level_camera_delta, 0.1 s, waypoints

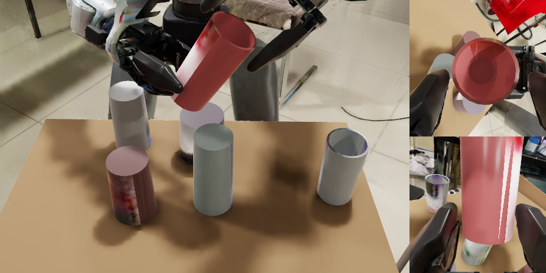R -18 289 434, 75 14 -65, -61 -25 -75, 51. L 32 220 427, -75 61 -27, -61 -47 64, 75. Camera 374, 0 66 76, 100 1 0

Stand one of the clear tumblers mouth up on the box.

R500500500501501500459 L490511494500500498500
